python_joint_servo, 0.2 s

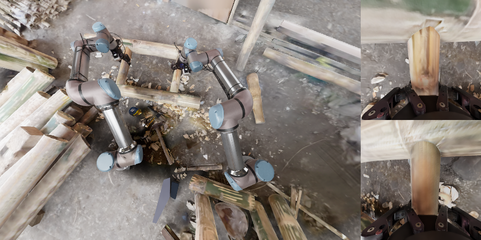R joints 114 -30 38 -105 -72 212, 724 83 72, -3 33 -94, -11 -94 -32, 65. L joints -74 -143 -45 -90 82 -151, 802 534 70, -11 -16 -98, -19 -97 18, 66. Camera 82 7 969, 25 3 -97, 5 -100 -2
right.servo_j([1.983, -0.526, 0.668, -1.838, -1.262, 3.693])
right.gripper.move(0.065)
left.servo_j([-1.283, -2.503, -0.792, -1.568, 1.440, -2.634])
left.gripper.move(0.066)

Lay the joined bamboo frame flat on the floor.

right.servo_j([1.981, -0.500, 0.618, -1.801, -1.248, 3.692])
right.gripper.move(0.024)
left.servo_j([-1.286, -2.530, -0.749, -1.598, 1.451, -2.639])
left.gripper.move(0.025)
